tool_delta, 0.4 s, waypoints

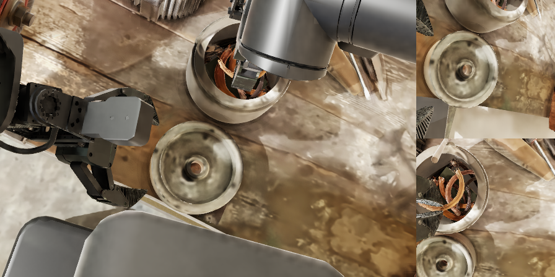R 173 724 234, 4 100 -8, -22 -7 -97, 7. L 62 792 120, 66 74 -11, -15 -1 -99, 94. Camera 840, 17 97 19, 99 -17 0

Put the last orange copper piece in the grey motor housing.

R500501519499500501493 L500500500500500500500
